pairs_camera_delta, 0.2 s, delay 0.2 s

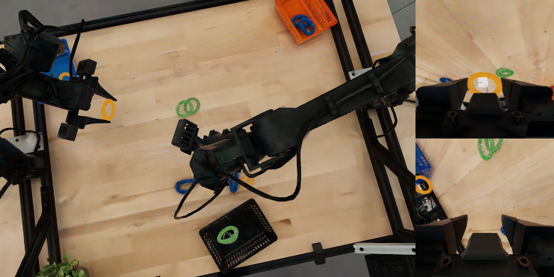R -35 19 616, -60 2 80, 74 37 55, 52. L -239 -69 639, 66 23 71, 23 -97 9, 48. Camera 714, -1 -16 -99

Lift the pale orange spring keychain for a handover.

R: position x=+55 y=+31 z=+8 rotation rx=-7.9 ry=+12.0 rz=+4.0 grip=-6 | L: position x=-55 y=-32 z=+5 rotation rx=+4.8 ry=-13.5 rz=+7.1 grip=-42
